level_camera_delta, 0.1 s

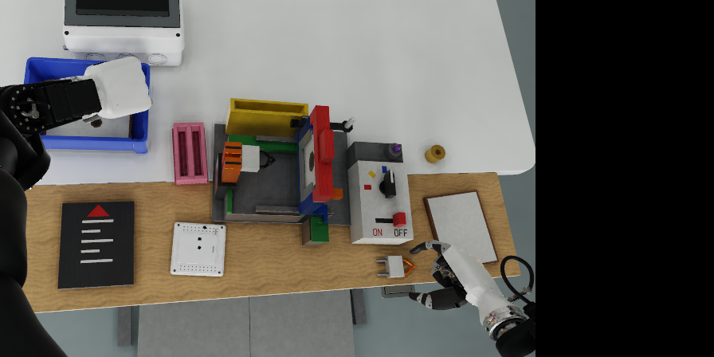R 374 729 77, -86 50 10, 10 -2 99, 64, tips -116 102 153, -126 183 162, -106 114 121, -122 112 104, -143 110 95. L -127 713 331, -14 99 0, 88 12 45, 36, tips 48 109 187, 51 180 197, 52 125 145, 71 129 131, 93 133 126. Camera 774, 16 94 30, 99 -17 0

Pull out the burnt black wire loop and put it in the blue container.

R500500500500500500504t500500500i500499500r500500500 L505484501500500500506t500501500i500500500
